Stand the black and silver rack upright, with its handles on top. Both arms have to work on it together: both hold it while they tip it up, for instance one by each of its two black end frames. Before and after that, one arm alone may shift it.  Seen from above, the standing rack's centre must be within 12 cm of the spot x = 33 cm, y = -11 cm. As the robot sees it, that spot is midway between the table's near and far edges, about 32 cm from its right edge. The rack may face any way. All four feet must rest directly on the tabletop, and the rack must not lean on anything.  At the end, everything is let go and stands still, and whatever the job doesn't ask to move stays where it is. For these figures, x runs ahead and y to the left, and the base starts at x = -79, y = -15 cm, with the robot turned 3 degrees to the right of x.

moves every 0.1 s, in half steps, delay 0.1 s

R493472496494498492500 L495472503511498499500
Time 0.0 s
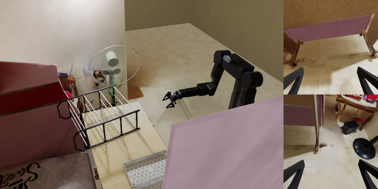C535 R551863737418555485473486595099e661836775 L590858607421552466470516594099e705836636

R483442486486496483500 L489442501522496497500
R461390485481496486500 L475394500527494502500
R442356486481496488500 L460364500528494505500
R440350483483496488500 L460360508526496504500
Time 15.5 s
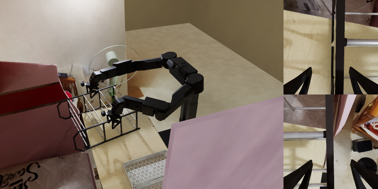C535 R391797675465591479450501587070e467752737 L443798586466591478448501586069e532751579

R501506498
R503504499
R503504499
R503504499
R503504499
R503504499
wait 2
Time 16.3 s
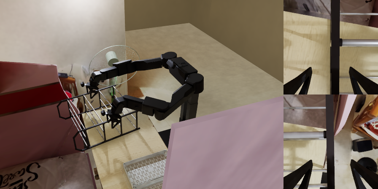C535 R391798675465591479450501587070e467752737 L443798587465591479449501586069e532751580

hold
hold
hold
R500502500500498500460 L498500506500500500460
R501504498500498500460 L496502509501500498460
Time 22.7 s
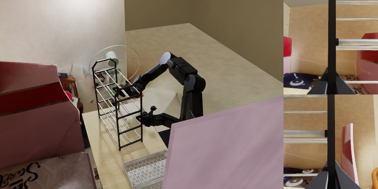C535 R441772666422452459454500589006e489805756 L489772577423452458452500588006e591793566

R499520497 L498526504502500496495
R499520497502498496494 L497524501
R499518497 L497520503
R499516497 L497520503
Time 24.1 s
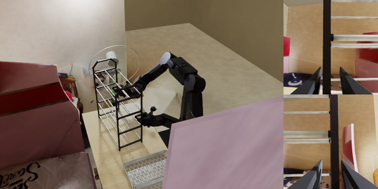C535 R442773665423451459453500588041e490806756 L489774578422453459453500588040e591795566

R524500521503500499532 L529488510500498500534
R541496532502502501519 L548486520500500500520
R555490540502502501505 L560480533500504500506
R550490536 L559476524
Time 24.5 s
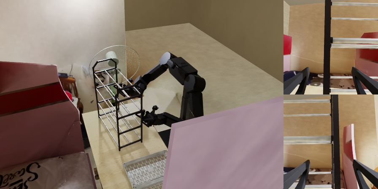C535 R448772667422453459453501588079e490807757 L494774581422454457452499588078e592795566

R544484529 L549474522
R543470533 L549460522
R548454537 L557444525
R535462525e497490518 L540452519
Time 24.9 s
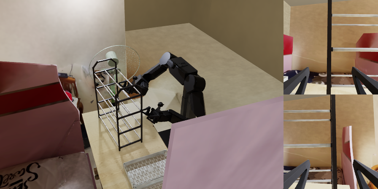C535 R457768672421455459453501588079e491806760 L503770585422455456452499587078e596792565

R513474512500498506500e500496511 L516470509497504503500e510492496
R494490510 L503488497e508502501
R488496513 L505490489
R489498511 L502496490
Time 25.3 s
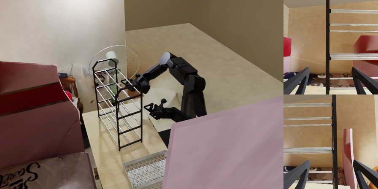C535 R461765673423454457451501587079e491805762 L507765588421454459454500589078e598790564

R491498511 L502496490
R492498510 L501496492
R495498507 L502500494
R496500505 L502500496
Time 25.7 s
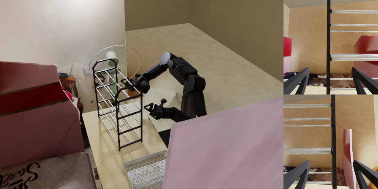C535 R460764674423453457452500588079e491805762 L507764588422454459454499589078e598790564

hold
hold
hold
hold
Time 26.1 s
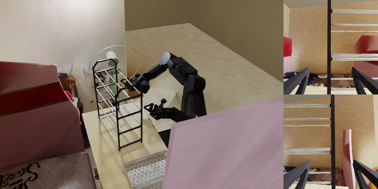C535 R460764674423453458452500588079e491805762 L507764588422454458453500588078e598790564

hold
hold
hold
hold
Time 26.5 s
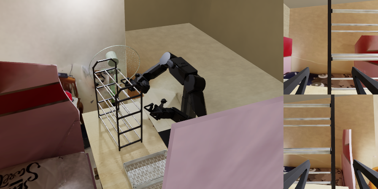C535 R460764674423453458452500588079e491805762 L507765587422454458453500588078e598790564

hold
hold
hold
hold
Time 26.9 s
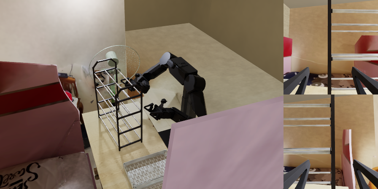C535 R460764674423453458452500588079e491805762 L507765587422454458453500588078e598790564

done
